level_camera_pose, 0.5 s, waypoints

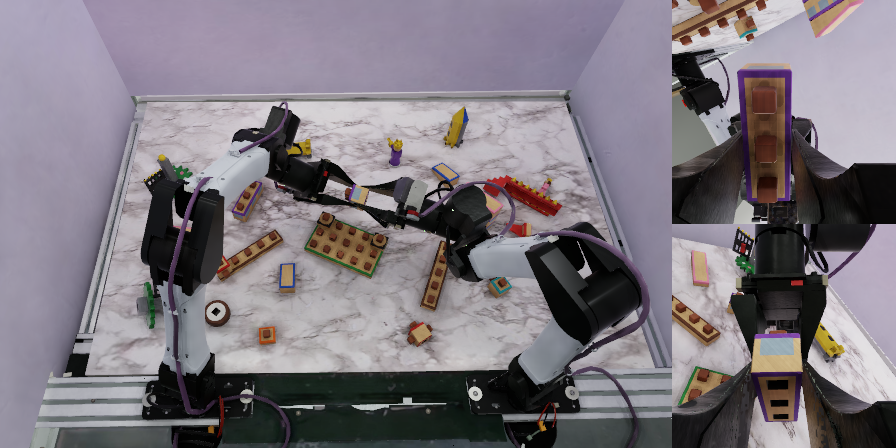R 54 764 497, -94 -8 33, 33 -39 86, 31. L 35 796 519, 84 54 -8, 34 -40 85, 31. Camera 944, 0 87 50, 100 0 0
R513691374406492533533461586031 L509699380584554492534460585031

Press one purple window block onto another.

R515690374406492533533460585049 L509699380583555492534460585000
